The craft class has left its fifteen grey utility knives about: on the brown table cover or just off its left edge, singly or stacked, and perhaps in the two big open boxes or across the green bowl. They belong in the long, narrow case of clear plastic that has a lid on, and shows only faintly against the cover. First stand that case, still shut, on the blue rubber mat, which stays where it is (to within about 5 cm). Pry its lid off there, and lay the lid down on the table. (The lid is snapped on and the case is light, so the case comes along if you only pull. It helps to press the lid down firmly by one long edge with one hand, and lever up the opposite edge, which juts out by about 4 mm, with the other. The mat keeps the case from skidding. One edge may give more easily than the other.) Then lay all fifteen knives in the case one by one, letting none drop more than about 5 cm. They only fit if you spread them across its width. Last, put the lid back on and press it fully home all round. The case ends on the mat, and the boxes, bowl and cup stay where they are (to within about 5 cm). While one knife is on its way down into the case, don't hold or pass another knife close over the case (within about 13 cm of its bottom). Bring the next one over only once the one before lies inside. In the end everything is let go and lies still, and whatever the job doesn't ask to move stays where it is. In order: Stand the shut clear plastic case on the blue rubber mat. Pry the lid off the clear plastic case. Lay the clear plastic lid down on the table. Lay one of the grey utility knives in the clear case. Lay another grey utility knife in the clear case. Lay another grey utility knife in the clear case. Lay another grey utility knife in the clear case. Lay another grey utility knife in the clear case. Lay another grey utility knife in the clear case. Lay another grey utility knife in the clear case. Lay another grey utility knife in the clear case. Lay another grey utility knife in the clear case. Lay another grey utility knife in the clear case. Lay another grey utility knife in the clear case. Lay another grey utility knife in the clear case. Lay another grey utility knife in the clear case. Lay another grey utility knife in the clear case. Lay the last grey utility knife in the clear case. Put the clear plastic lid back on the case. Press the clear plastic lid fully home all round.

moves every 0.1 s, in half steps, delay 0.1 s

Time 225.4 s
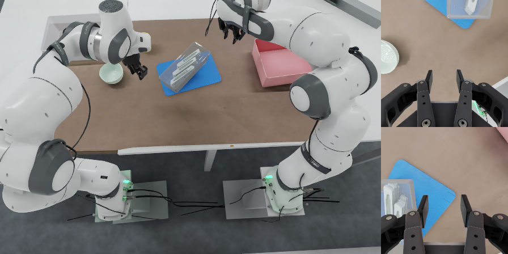C568 R538706439500600500578500438045e587628330 L436706391499600500578501437045e402619277

R498500504 L504502508
R498500504 L504502508
R498500504 L504502508
R498500504 L504502508
R498500504 L504500508
R498500504 L504498506
R498500504 L502498504
R498500504
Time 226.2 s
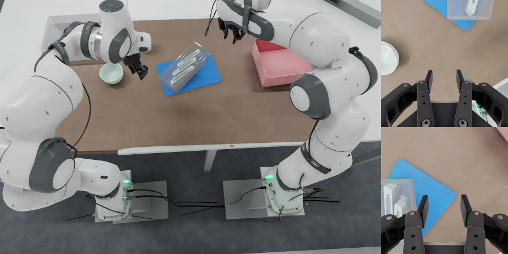C568 R538706439500600500578500438045e587628330 L437706392500600500578500437045e402619278

R498500504
R498500504
R498500504
hold
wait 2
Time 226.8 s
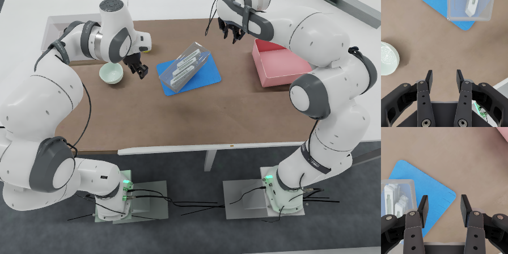C568 R538706439500600500578500437045e587628330 L437706392500600500578500437045e402619279

hold
hold
hold
hold
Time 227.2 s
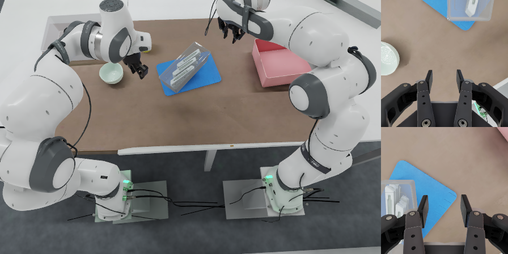C568 R538706439500600500578500437045e587628330 L437706392500600500578500437045e402619279

hold
hold
hold
